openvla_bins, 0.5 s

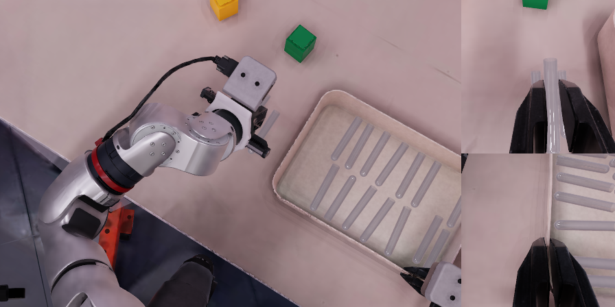R 233 158 868, -64 -24 73, 46 -88 10, 4. L 36 -62 915, 42 -30 85, 82 53 -22, 12. Camera 922, 0 -26 -97

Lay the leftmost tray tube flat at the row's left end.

128 128 128 128 128 128 0 118 123 138 123 128 126 0
